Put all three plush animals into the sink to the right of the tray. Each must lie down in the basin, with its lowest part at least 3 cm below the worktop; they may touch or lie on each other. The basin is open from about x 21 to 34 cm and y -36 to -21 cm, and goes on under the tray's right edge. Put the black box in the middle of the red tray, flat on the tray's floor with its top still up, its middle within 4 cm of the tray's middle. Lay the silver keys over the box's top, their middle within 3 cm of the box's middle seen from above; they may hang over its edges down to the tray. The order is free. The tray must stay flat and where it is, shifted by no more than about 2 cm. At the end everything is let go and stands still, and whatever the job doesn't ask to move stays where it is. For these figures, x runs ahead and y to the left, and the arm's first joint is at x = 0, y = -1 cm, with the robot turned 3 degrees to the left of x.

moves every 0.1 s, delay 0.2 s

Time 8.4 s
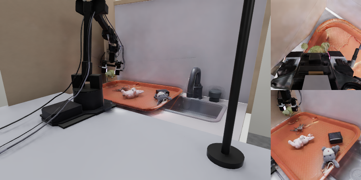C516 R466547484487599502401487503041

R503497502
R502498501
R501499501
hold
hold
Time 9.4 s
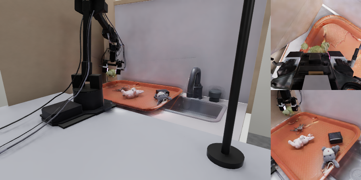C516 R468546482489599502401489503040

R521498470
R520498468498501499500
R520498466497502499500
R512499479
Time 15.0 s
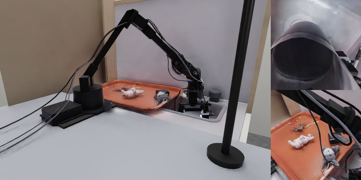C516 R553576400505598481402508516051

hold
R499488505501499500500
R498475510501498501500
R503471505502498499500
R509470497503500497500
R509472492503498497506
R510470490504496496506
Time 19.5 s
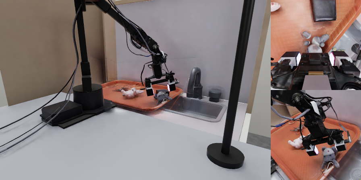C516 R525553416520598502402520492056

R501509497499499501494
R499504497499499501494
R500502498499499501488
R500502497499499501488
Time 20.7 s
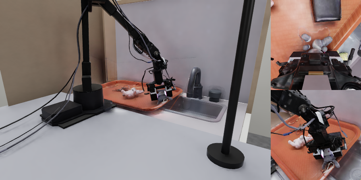C516 R526558416519598501402519493028

R501488501500500500494
R502476501501500500504
R502465501
R505457503502500497500
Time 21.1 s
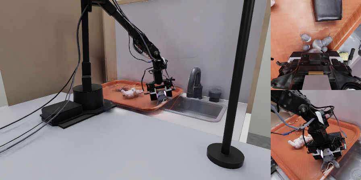C516 R525557416518598500402518492028

R504471503502501497500
R504488503502501497500
R502496503
R501497503
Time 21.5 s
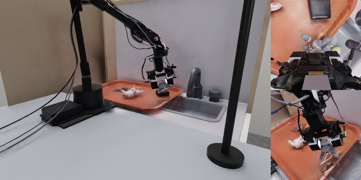C516 R526546415520598500402519492028

R501497503
R501497503
R501498502
R501498502
R501498501
hold
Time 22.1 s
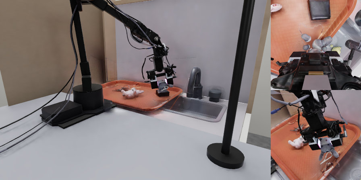C516 R526546416520598500402519493028

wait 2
R502502494499507501500
R505505489498515502500
R507505485498518502500
R507506482497518502500
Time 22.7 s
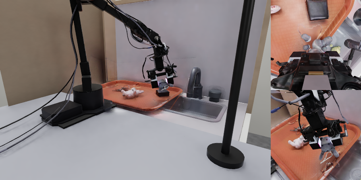C516 R527545416520598500402520499028

R507505482497519501500
R508505483498519501500
R508505484498518502500
R507505483498518502500
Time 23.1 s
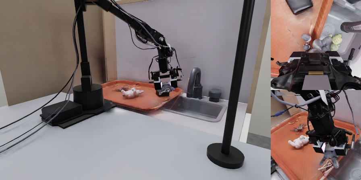C516 R530547411518598495405519523028

R507505483498518502500
R507505483498518502500
R508505485498519502500
R508506486498519502500
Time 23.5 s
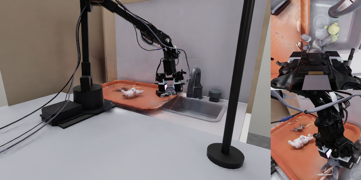C516 R534548406513599491416516552028

R509506487498518502500
R509506487498518502500
R509506489499519502500
R508507491500519503500
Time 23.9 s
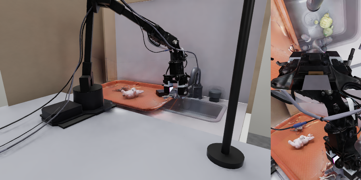C516 R537550402509599488432515571028

R509507492500519503500
R509507492499519502500
R510508494500519502500
R510508495500519502500
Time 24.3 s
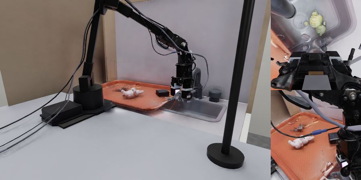C516 R542551399502599486454513588028

R510508497500519502500
R510509498501519502500
R511509499501519502500
R511509500501520502500
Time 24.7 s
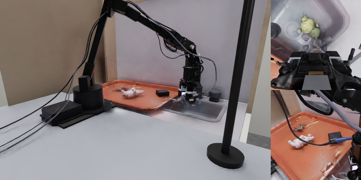C516 R547554397497599487483512598028

R512509501501520501500
R512509502501519501500
R512510503501519502500
R514512504501519502500
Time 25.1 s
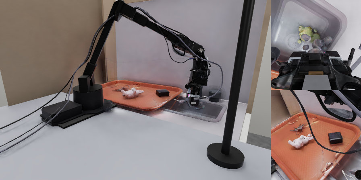C516 R553556398493599491512510599028

R517517507501518501500
R518521510501516501500
R510515507501509501500
R507515504500504501500
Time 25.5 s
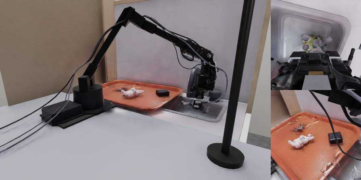C516 R560561399490599495539509592028

R509516503
R510516503500502499500
R506513502
R504511502
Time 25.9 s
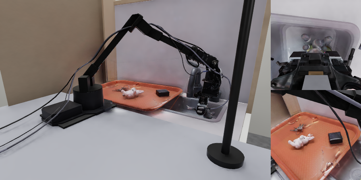C516 R564566400489599496546508589028

R505510503
R503510503
R503510503
R503509503
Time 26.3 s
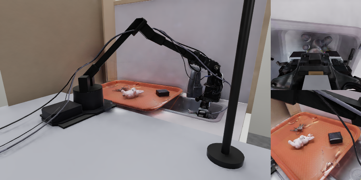C516 R565569400488599496546509588028

R504509504
R503509503
R501506503500500500514
R500504503500500500511
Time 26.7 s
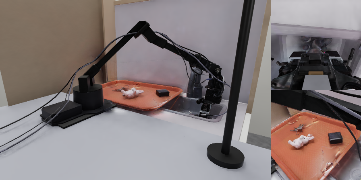C516 R567572401488599496546509588028

R500503502500500500505
R500503502
R499503502
R500503501
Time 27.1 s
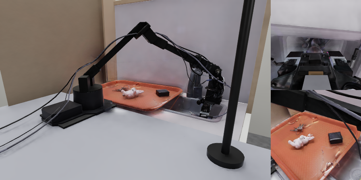C516 R567573401488599496546509588039

R500503501
R499502501
hold
hold
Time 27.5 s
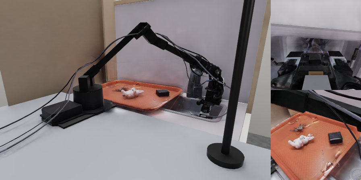C516 R567573401488599496546509588039

hold
R501487500
R502475501
R498472494499499500518
R494472488499497499518
R484471483498493496509
R475470480497490495500
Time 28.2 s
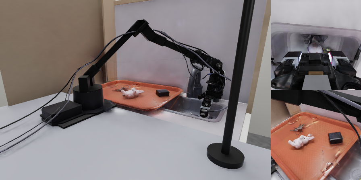C516 R568566401490599496546508588051

R470468481497488494500
R468468482497488494500
R467475496497488495500
R468482507497488496500
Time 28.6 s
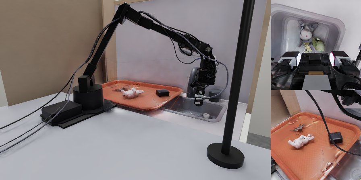C516 R559555398496600495535506593056

R479490505497491498500
R480493508498492497500
R474493514498490496500
R469494517498489496500
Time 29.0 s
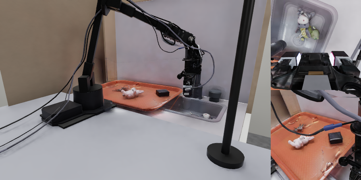C516 R547547399504600494524505597056

R470496517498488496500
R469499515498489496500
R469501515498490496500
R469502515498490496500
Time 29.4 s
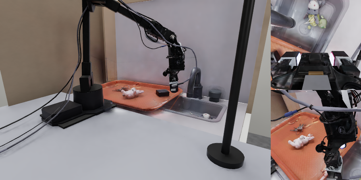C516 R536545406511599495512503599056

R469503515498490496500
R469504515499490496500
R469504515499490496500
R469504515499490496500
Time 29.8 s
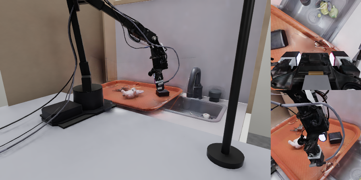C516 R524546414518598497498503600056

R470503515499489495500
R470503515499489495500
R470504515500489495500
R473504514500490496500
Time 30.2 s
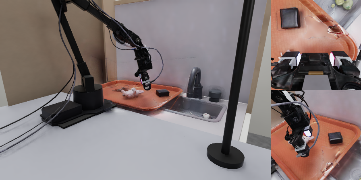C516 R511547422524597501486502599056

R477503512500491496500
R482502509499492497500
R490501504499495498500
R492502502499496498500
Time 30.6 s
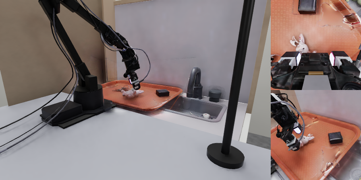C516 R501548428528596506476501597056

R491502502499496497500
R491501503499495498500
R493501502499495498500
R494501501499497498500
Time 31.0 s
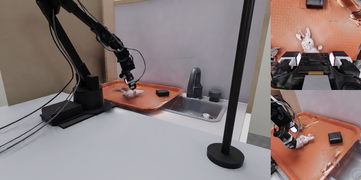C516 R497549430529595508472501596056

R495501501499497498500
R495501502499496498500
R495501501499496498500
R497501499499497498500
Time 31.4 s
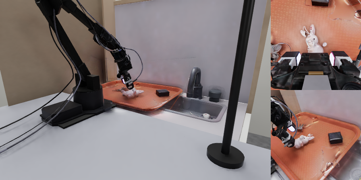C516 R494549432530595510469500595056

hold
R501500498
R501500498
R501500498
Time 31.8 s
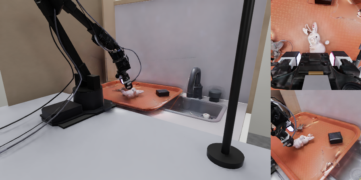C516 R493549433530595510467500594056

hold
hold
hold
hold
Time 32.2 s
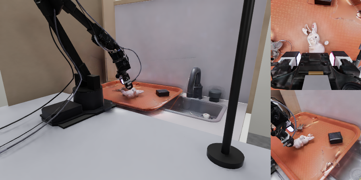C516 R493549432531594510466501594056

R504509499499501500500
R507518499498503500500
R506523498497502501500
R505523498
R504519498
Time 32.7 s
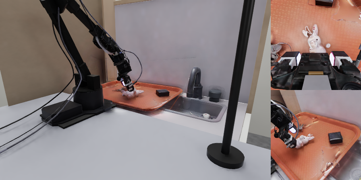C516 R494553434533594510466502594056

R503515497
R502508498499501501494
R501503498499501501494
R500502498499501501488
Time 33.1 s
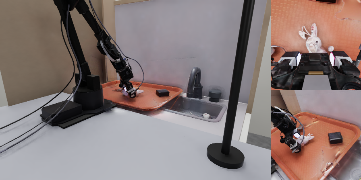C516 R496559434533594510465502594055

R500501498499501501488
R501501498500501501488
R501501499500501501488
R500501499500502501488
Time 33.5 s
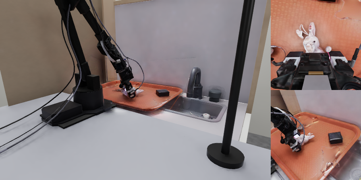C516 R496559434532594509466502594039

R499501499500501500488
R500500500500500500488
R500500500500500500488
R500500500500500500494
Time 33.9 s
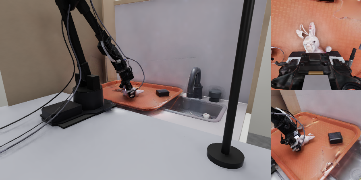C516 R496559433532594509467503594032

R499501500500500500494
R500488501500500500494
R501477502500500500504
R502466503
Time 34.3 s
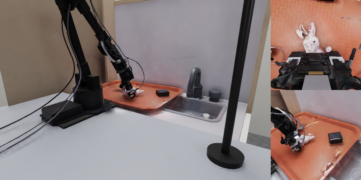C516 R496559433532594509467503594032

R503459505503500498500
R502473504503500498500
R502489504503500498500
R501496502
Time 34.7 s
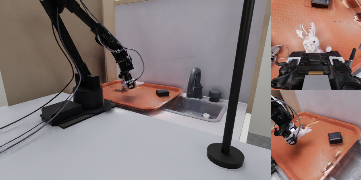C516 R496548432532594507468503595032

R501497502
R500498502
R500498503
R501498502
R501498501
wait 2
